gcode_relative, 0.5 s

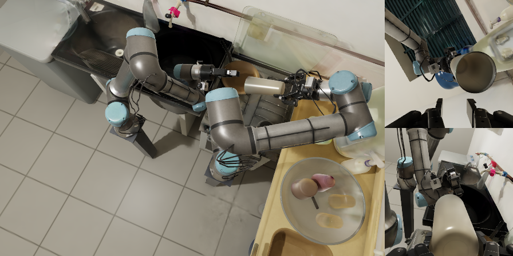R 338 -374 450, 4 79 -61, 98 9 19, 63. L 353 -179 418, 10 -91 41, 50 -31 -81, 38. Camera -233 -225 1369, 27 12 -96, 41 -91 0

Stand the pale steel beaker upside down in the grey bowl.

T1 G91 G1 X-102.0 Y-105.2 Z-15.3 A-16.4 B-1.2 C3.4 S22.1
T2 G91 G1 X-3.6 Y32.3 Z-14.2 A18.7 B2.2 C0.2 S37.6
